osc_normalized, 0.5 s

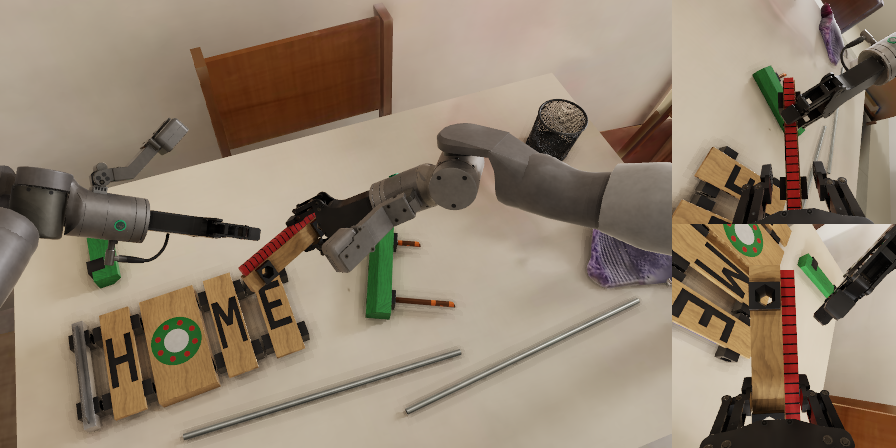R 515 -66 140, 30 73 -61, 65 31 70, 41. L 520 16 179, -10 -84 -54, -61 -37 70, 40. Camera 121 20 811, 50 -18 -85, -33 -94 0

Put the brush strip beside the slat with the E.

[-0.013, 0.049, 0.009, -0.020, -0.018, 0.031, 1.00, 0.003, -0.017, 0.010, -0.017, 0.014, -0.024, -0.12]
